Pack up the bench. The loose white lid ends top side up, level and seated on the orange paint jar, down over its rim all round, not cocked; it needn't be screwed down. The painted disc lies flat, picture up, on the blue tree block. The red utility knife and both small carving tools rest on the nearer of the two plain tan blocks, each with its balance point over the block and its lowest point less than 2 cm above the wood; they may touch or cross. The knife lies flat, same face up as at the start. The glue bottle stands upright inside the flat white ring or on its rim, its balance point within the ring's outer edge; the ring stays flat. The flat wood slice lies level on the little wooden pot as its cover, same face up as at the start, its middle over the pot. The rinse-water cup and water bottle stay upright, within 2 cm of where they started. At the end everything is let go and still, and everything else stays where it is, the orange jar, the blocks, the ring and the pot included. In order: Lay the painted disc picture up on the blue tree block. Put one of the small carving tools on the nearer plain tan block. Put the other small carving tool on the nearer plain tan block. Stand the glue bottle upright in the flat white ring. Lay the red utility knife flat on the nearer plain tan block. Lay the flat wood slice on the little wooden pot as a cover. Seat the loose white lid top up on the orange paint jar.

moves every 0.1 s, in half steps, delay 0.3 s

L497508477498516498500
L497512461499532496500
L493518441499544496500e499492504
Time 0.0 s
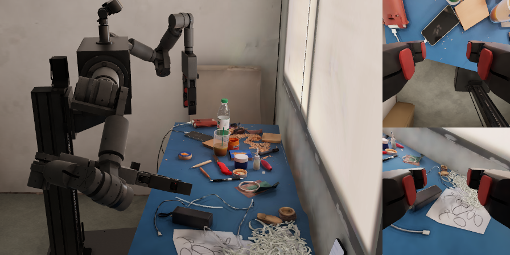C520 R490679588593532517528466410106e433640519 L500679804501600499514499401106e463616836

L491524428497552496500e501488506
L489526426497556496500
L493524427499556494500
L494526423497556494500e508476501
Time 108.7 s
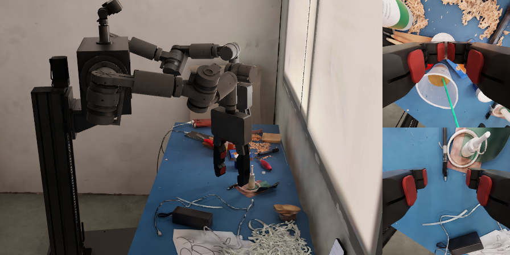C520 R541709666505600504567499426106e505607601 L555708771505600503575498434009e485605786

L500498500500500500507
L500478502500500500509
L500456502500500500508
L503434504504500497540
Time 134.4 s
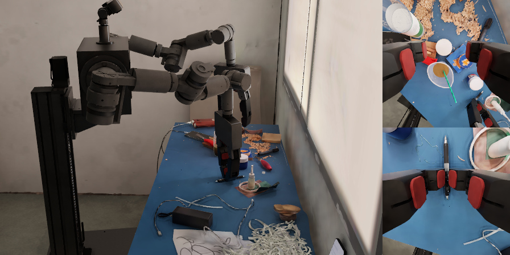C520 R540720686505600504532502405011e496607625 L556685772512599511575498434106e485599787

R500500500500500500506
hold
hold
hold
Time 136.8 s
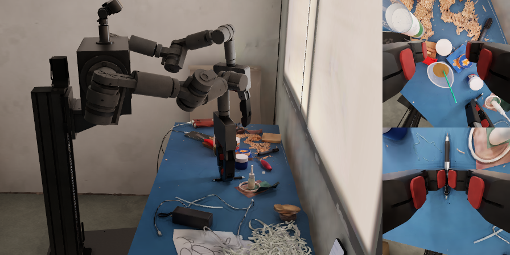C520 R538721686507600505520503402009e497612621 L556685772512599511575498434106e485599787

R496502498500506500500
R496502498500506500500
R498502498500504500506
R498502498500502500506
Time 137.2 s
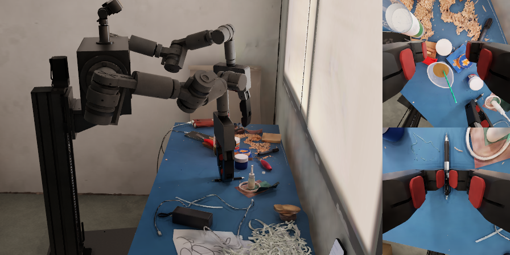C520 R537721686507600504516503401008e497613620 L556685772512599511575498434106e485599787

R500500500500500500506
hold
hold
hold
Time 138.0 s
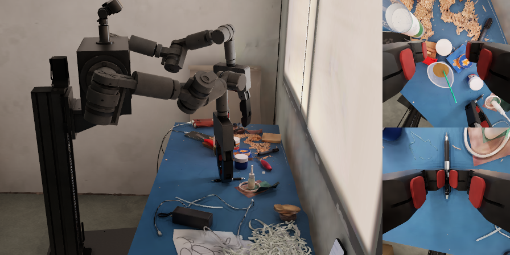C520 R537721685507600504514503401010e498614619 L556685772512599511575498434106e485599787

R500500500500500500506
hold
hold
hold
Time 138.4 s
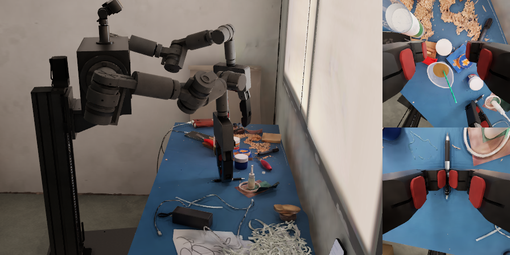C520 R537721685507600503514502401008e498614619 L556685772512599511575498434106e485599787

hold
R500500500500500500506
hold
hold
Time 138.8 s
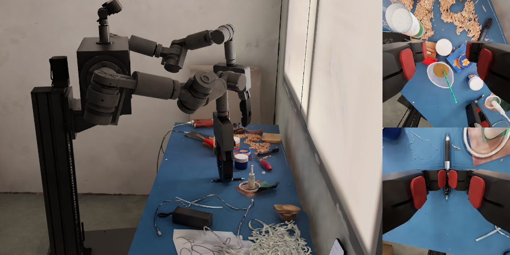C520 R537721685507600503514502401006e498614619 L556685772512599511575498434106e485599787

hold
hold
hold
hold
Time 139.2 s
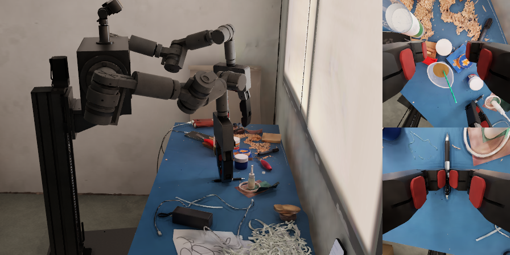C520 R537721685507600503514502401008e498614619 L556685772512599511575498434106e485599787

R500500500500500500506
hold
hold
hold
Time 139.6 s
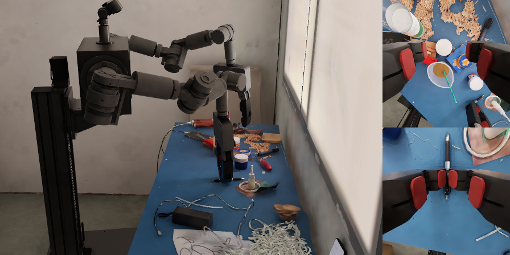C520 R537721685507600503514502401007e498614619 L556685772512599511575498434106e485599787

hold
hold
R500500500500500500506
hold
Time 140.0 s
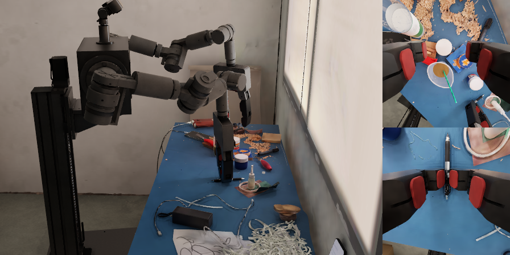C520 R537721684507600503514502401009e498614619 L556685772512599511575498434106e485599787

hold
hold
hold
hold
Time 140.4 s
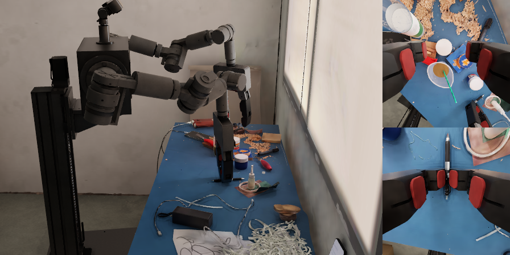C520 R537721685507600503514502401009e498614619 L556685772512599511575498434106e485599787

R500500500500500500506
R500500500500500500506
hold
R500500500500500500506
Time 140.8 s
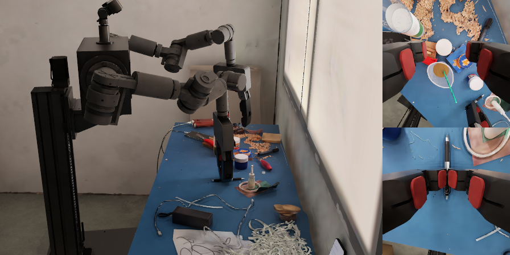C520 R537721684507600503514502401005e498614619 L556685772512599511575498434106e485599787

hold
hold
hold
R500500500500500500506
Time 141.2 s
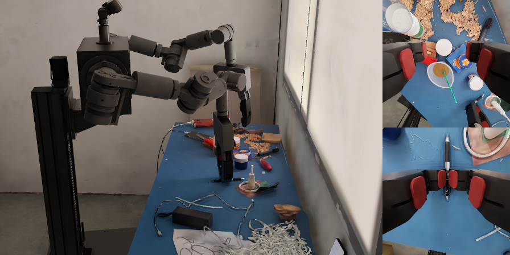C520 R537721684507600503514502401008e498614619 L556685772512599511575498434106e485599787

R500500500500500500506
R500500500500500500506
R500500500500500500506
R500500500500500500506
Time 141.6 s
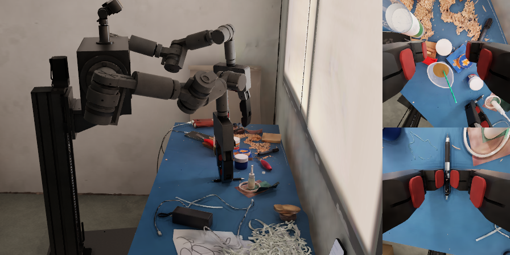C520 R537721684507600503514502401009e498614619 L556685772512599511575498434106e485599787

hold
R500500500500500500506
R500498500500500500526
R500494500500500500525
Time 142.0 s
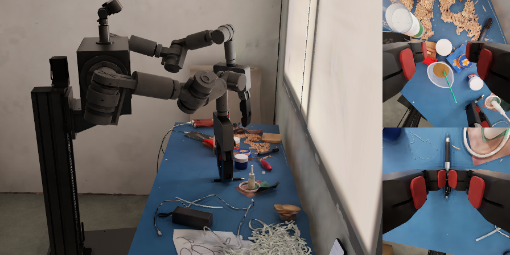C520 R537721684507600503514502401006e498614619 L556685772512599511575498434106e485599787

R500488500500500500531
R500486498500500500522
R501462496500500500538
R499440494500500500529
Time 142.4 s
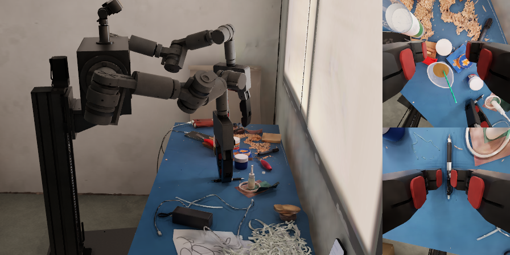C520 R536720686507600505514504401039e498613619 L556685772512599511575498434106e485599787

R494428469501498496528
R489426444499496492517
R486438422499494492505
R485452411499494490500
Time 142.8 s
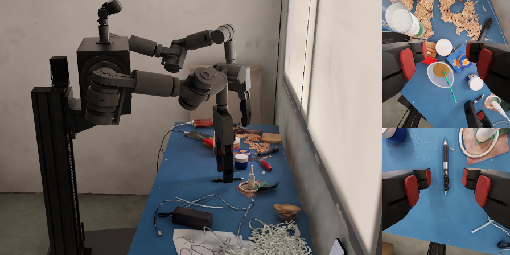C520 R536712683507600504515503401094e500610616 L556685772512599511575498434106e485599787

R486456407499494490500
R485456409499494490500
R484454407499494490500
R484454407499494490500
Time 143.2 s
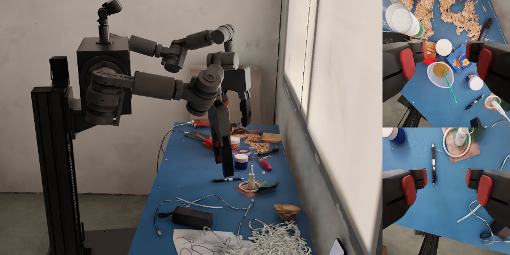C520 R533698668514599505519502402106e505610599 L556685772512599511575498434106e485599787

R488460420499494492500e500474419
R490466434501496492500e497472429
R494482465
R500496488
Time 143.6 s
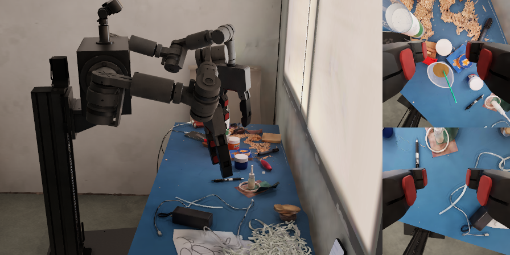C520 R529690649521598505524500403106e507608581 L556685772512599511575498434106e485599787

hold
hold
hold
hold
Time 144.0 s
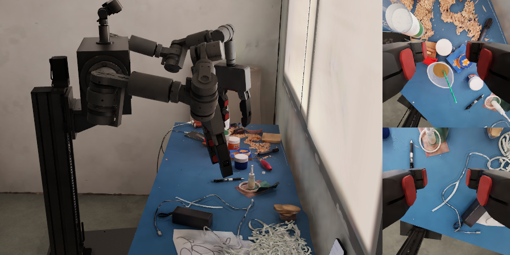C520 R528686642524597505525499403106e507605573 L556685772512599511575498434106e485599787

hold
hold
hold
hold
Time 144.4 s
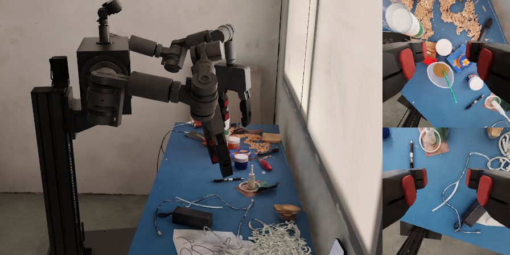C520 R528686642524597505525499403106e507605573 L556685772512599511575498434106e485599787

hold
hold
hold
hold
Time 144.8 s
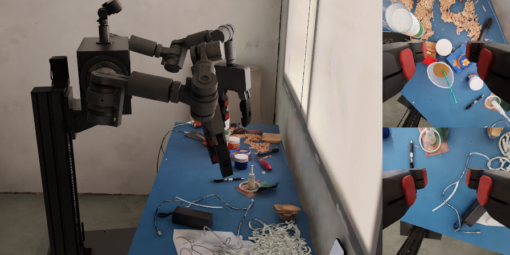C520 R528686642524597505525499403106e507605573 L556685772512599511575498434106e485599787

done
